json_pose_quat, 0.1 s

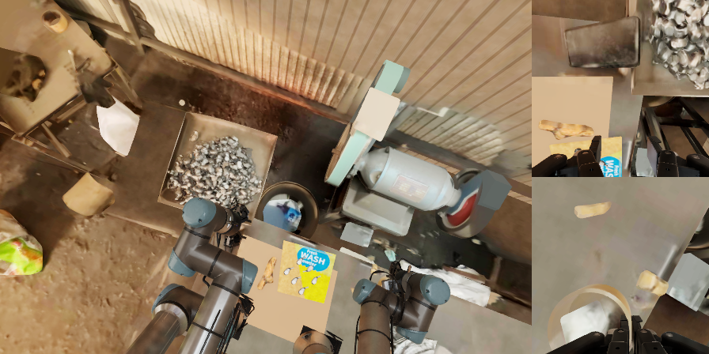R 361 -352 33, 0 0 -100, 87 50 0, 6. L 316 218 192, 4 -34 -94, 99 11 0, 52. Camera 301 143 1234, 20 7 -98, 38 -92 1
{"right": {"position": [0.361, -0.352, 0.033], "rotation": [0.002, -0.502, -0.865, -0.001], "gripper": 0.006}, "left": {"position": [0.316, 0.218, 0.192], "rotation": [0.131, 0.658, 0.732, -0.118], "gripper": 0.052}}

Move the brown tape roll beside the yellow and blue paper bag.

{"right": {"position": [0.361, -0.351, 0.048], "gripper": 0.000}, "left": {"rotation": [0.131, 0.658, 0.733, -0.117]}}
